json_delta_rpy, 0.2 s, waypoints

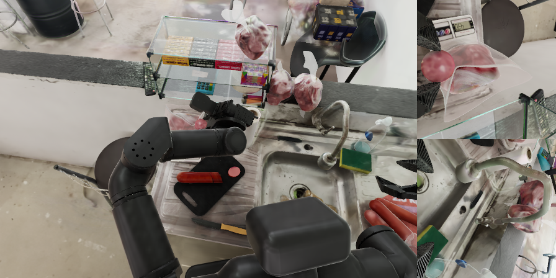R 270 -444 245, 74 30 -60, 38 -93 1, 95. L 556 95 191, 46 37 -81, 83 -50 24, 47. Camera 36 147 977, 50 -7 -86, -15 -99 0

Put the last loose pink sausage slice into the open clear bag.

{"left": {"position": {"x": 37.1, "y": 22.8, "z": 28.0}, "rotation": {"roll": 1.4, "pitch": -2.9, "yaw": 4.3}, "grip": 0.47}}
